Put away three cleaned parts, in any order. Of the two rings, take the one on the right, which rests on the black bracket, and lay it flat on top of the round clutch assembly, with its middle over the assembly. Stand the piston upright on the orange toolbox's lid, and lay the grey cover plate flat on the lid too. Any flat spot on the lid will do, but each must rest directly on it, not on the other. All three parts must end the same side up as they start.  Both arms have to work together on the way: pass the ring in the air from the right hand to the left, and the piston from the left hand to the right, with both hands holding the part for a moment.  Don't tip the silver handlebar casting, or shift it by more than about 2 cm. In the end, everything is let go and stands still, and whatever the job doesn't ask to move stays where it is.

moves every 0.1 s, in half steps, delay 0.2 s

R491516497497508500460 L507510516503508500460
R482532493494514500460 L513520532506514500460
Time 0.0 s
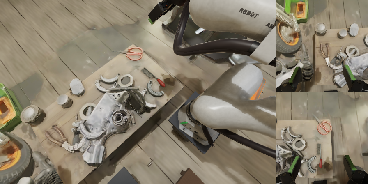C567 R518593369468588535572499569091e611548252 L399590253467586537573499568091e514549155

R469554489490526499460 L523534556510524501460
R457568486487534499470 L533546578514534500464
R457568489487534499480 L536546580516534498474
R458572492487538499491 L537550585517536500484
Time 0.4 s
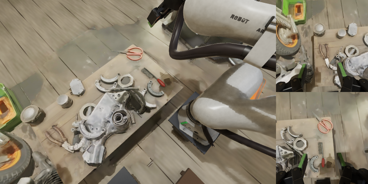C567 R515599366471590534578501563055e609546252 L400593258468586541578499562058e511548154

R458574495486540500500 L539548586517538500494
R460568495487538502500 L536546580517536500500
R459572493486538500500 L537546582517536500500
R456574493486540500500 L539548583517536500500
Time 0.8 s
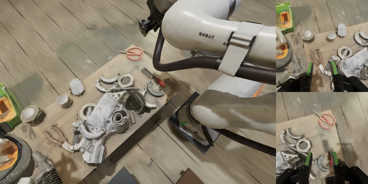C567 R508610364478592532587504549046e602540255 L405600269476583551588496548042e502546150

R459568493487538499500 L537544579516534498500
R458572495487538499500 L539548580516536498500
R456574493486540500500 L539548583516536498500
R455566495487536502500 L536544578516534498500
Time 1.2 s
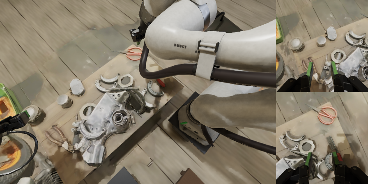C567 R503620361485595528594506533046e593534259 L409606279485579559594494532042e489542149

R452568495486538500500 L536548580514534500500
R448568493486540500500 L536548583516536501500
R449564495486538500500 L533544578514532500500
R445568493484538502500 L535546579514534500500
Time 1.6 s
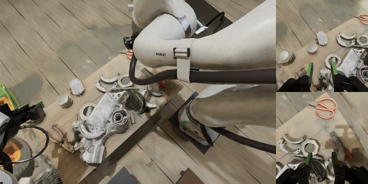C567 R498631359490596525599507515046e584529265 L414613290496575566599493515042e473537151

R443570492483538500500 L533544583514534500500
R446566495484536502500 L529538579514532500500
R443568492484538502500 L529540582514532500500
R442572491483540500500 L530540583514534503500
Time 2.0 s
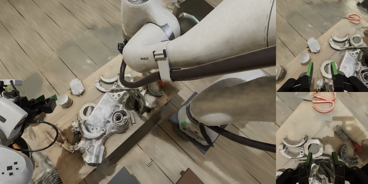C567 R492641356495598519600506497046e574525273 L419620300507570571600492498042e453535157

R445568491484538502500 L527538578514532503500
R443570492483538500500 L529538582516532501500
R442574493483538500500 L530540583516534501500
R445568496486536500500 L529536579514532500500
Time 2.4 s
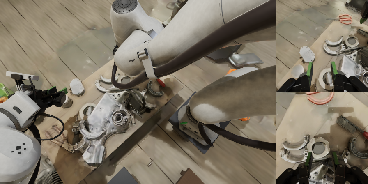C567 R486652354498599512598505479046e564523284 L424627311518567572598494481042e435537166

R446566495486534500500 L529530576516530498500
R450558496489530500500 L526524571517528497500
R455550498489526500500 L525520563517524497500
R462542499492522500500 L522516555514522497500e428554539
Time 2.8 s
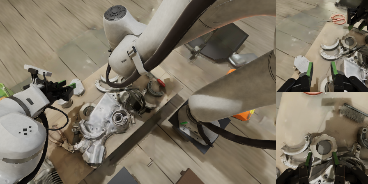C567 R480661352500600506593502463046e557523297 L427634320529564571594496466042e421542176

R466534500493520501500 L520510548514518497500
R473524502496516501500 L516508541511516497500
R477514503499512501500 L514506534511512497500
R482508504499508501500 L513504530510512496500
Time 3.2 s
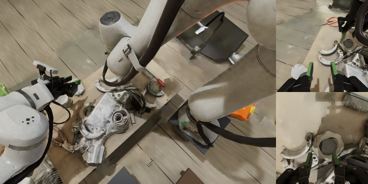C567 R477667350501600501589500455046e553525306 L430637326535562571590498457042e413547182

R486504506500508500500 L513504527508512497500
R486504506500506500500 L512504528508512497500
R489504506500506500500 L514506528508512497500
R489504506 L513504524507510496500
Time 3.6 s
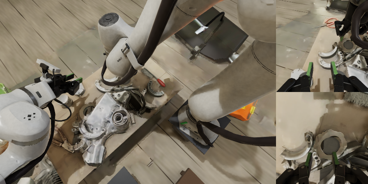C567 R475669350500600500588500452046e551526309 L431638329537560571589499454042e410550185

R492502506 L510502518506508494500
R493500507 L509498514504506496500
R493498507 L506498511504506496500
R494498509 L507498510504506496500
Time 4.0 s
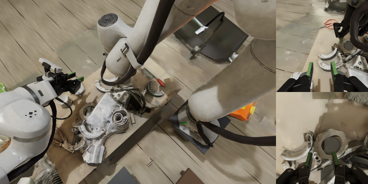C567 R475670350501600499587499451046e551526310 L431639331539559571588499452042e408551186

R494498506 L507498510504506496500
R496498504 L506498508503504497500
L504498507
L503498503
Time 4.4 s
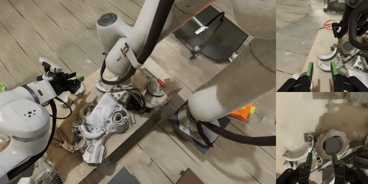C567 R474669351500600500587500450046e551526311 L432639332541558570587499450042e407553187

hold
hold
hold
hold
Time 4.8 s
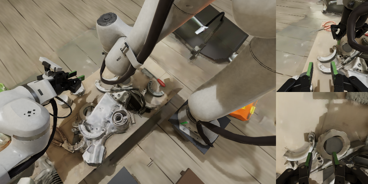C567 R474669351500600500587500450046e550526311 L432639332542557571586499450042e406554187

R500506500
R500512500
R499518501
R496520501
R497520503
R496520504
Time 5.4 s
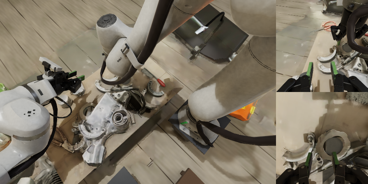C567 R474671351501600500587499451046e550527312 L432639332542557571586499450042e406554187

R496520507
R496518507
R496520507
R497520506
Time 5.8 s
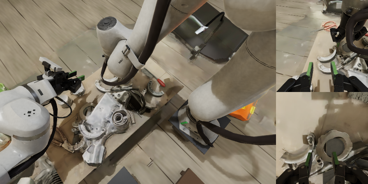C567 R473673351501600500587499451046e549528315 L432639332542557571586499450042e406554187

R499520504
R497520503
R499520501
R499520501
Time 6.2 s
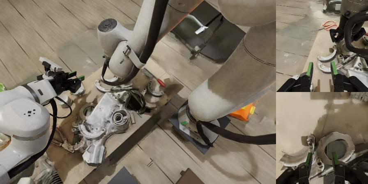C567 R473676351501600500587499450046e548529318 L432639332541558570586499450042e406553187

R497520500
R497520500
R497520500
R497518500
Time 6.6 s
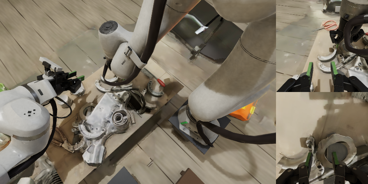C567 R473678351500600500587499450046e547530320 L432639332541558570586499450042e407553187

R497516500
R496516501
R497516503
R497516503
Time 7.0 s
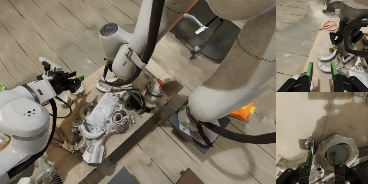C567 R473681351500600499587499450046e546531322 L432639332541558570586499450042e407553187

R499516501
R499518501
R500500500 L500500500
hold
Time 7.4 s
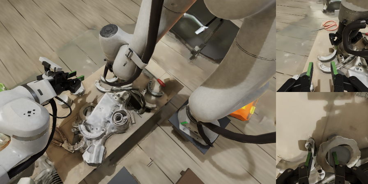C567 R473681351500600500587500450047e545531323 L432639332541558570586499450042e407553187

hold
hold
R500500500500500500460
R500500500500500500460
R501502499500500500460
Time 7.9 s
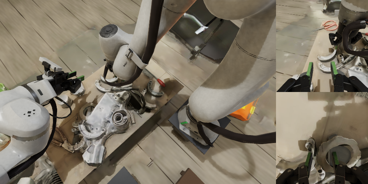C567 R473681352500600500587500450044e545531323 L432639332541558570587499450042e407553187

R503504497499500499468
R503504497499500499478
R504504496499498499478
R504504496499498499478
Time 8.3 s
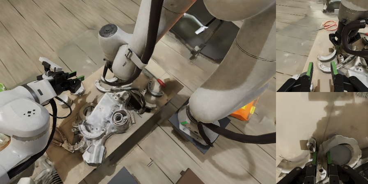C567 R472681352500600501586500450023e545531322 L432639332541558570587499450042e407553187

R504504496
R504504496
R504504496
R504504496
R504504496
R504504496
R504488496
R504470496
R486446497
R469424497
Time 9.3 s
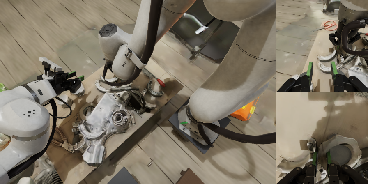C567 R472681352500600500586500449023e545531322 L432639332541558570587499450042e407553187

R470424499
R455430498503496497490
R443440498501496496490
R431446496500496494490
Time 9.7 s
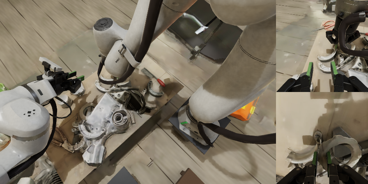C567 R466673352498600500586501449023e546530319 L432639332541558570587499450042e407553187

R419450494
R411454494
R408458494
R408460496
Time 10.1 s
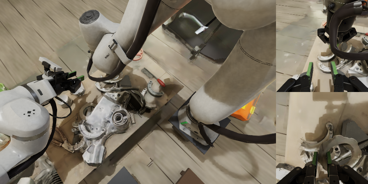C567 R455665351498600501587502451022e544530318 L432639332541558570587499450042e407553187

R408462502
R410462504
R412464506
R421468506
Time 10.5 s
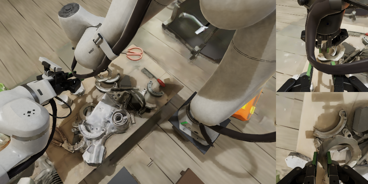C567 R441659350498600500587501451022e540532320 L432639332541558570587499450042e407553187

R432472509
R445476510
R455480512
R472486512503502494490
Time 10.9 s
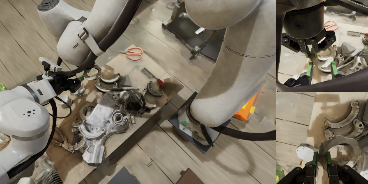C567 R430655349498600499587501451022e535536323 L432639332541558570587499450042e407553187

R479488513503502494490
R483488511503502494490
R485488510503504494490
R485486510504504496490
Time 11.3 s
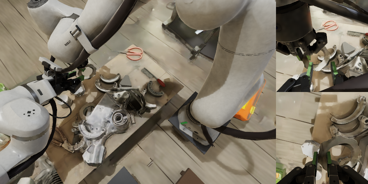C567 R426653350498600498587501451022e532538325 L432639332541558570587499450042e407553187

R485486510504502496490
R486486509503502494490
R490488510503502494490
R494490511503502494490
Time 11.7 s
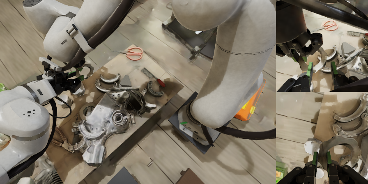C567 R423652350498600498587501451022e531539325 L432639332541558570587499450042e407553187

R500492511503502494490
R503494511504502493490
R504494510504502493490
R504492510506502494490
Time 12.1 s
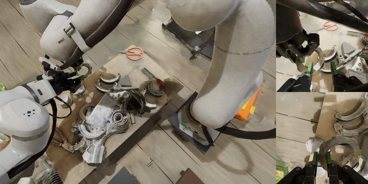C567 R421652350498600498587501451022e530540326 L432639332541558570587499450042e407553187

R503492508
R501496504
hold
hold
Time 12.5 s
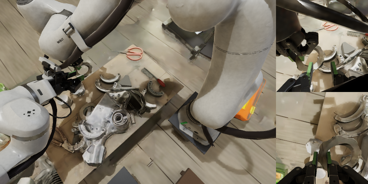C567 R422651351500600500587500450022e530540326 L432639332541558570587499450042e407553187

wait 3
L504506507
L507510513
L514520528
L520530542
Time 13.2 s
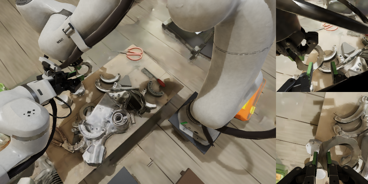C567 R422651351501600500587500450022e529540326 L432639332542558570586499450042e406554188

L523534551
L520534551
L513524541
L504522532504496504500
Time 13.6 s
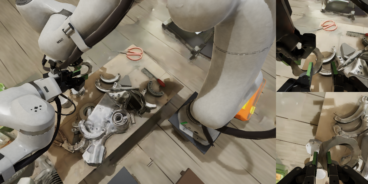C567 R422651351501600500587500450022e529540326 L436643337543558569586497448042e404555193

L499520527504496504500
L496516521504496504500
L497516520504496504500
L497514520504496504500
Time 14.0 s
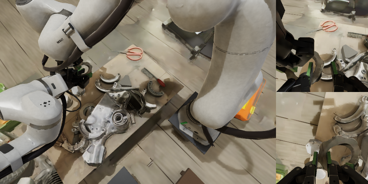C567 R422651351501600500587500450022e529540326 L438647340543558569586497449042e403557199

L497516520504498504500
L496512518504498504500
L494510517504498507500
L494510517504496507500
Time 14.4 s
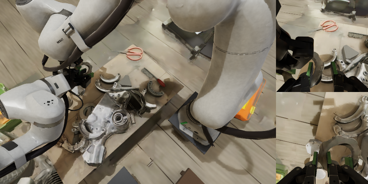C567 R422651351501600500587500450022e529540326 L439649342544558569586496449042e402559201

L493508516504496507500
L493504513504498507500
L492502511506498506500
L490500510506498506500
